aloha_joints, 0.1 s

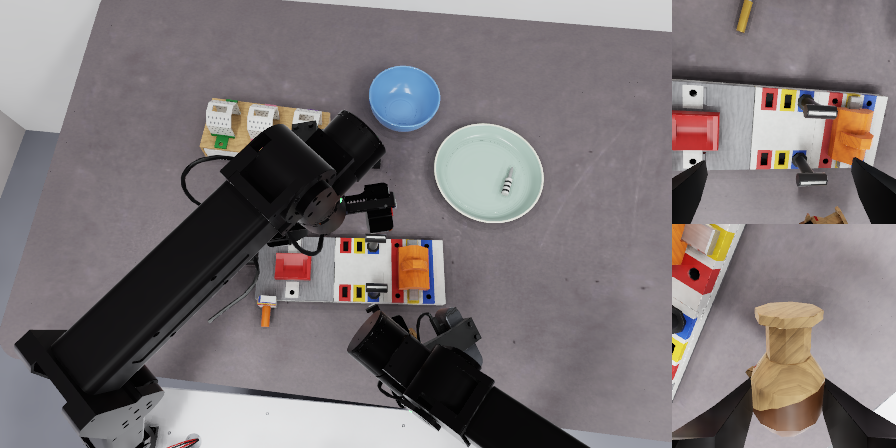R joints 57 84 56 -51 7 113, 170 -77 64, 19 10 -98, -82 -53 -21, 40. L joints -40 118 124 -84 3 -51, 329 21 185, 13 -17 -98, 18 -97 19, 86. Camera 144 5 763, 31 3 -95, 9 -100 0
[-0.699, 2.064, 2.169, -1.460, 0.046, -0.883, 0.93, 0.999, 1.465, 0.973, -0.888, 0.125, 1.976, 0.43]

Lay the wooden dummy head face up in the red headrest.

[-0.733, 1.995, 2.100, -1.459, 0.133, -0.989, 0.93, 1.038, 1.378, 0.916, -0.786, 0.217, 1.929, 0.00]
